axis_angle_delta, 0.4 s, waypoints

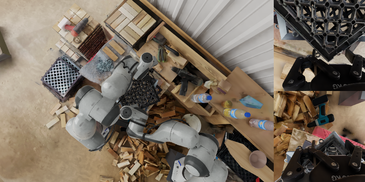R 198 210 41, -6 0 -100, -8 100 0, 82. L 567 234 41, -1 0 -100, -8 100 0, 82. Camera 283 176 1282, 8 3 -100, 41 -91 0

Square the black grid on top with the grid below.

right position: 0.7 -4.4 0.1; rotation: 0.06 -0.24 0.97 14.0; gripper: 8.1
left position: -1.1 4.4 -0.2; rotation: -0.03 -0.01 1.00 13.6; gripper: 8.2
